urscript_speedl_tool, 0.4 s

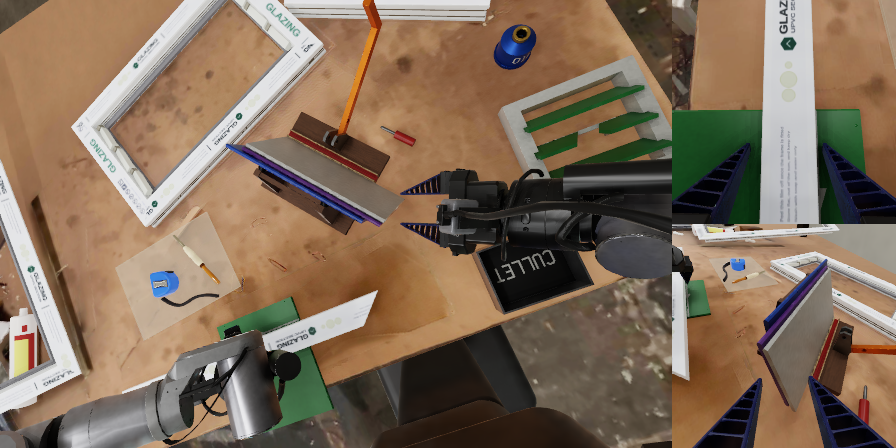R -5 558 68, -90 42 9, 2 -16 99, 48. L -352 663 -230, -52 82 -22, -39 0 92, 74. Camera 692, -22 97 8, 98 22 0

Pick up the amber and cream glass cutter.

speedl(in_tool([0.000, 0.000, 0.000, 0.00, 0.00, 0.00]), a=5) # right
rq_move(137) # right
speedl(in_tool([0.069, 0.096, -0.058, -0.22, -0.06, 0.25]), a=5) # left
rq_move(163) # left
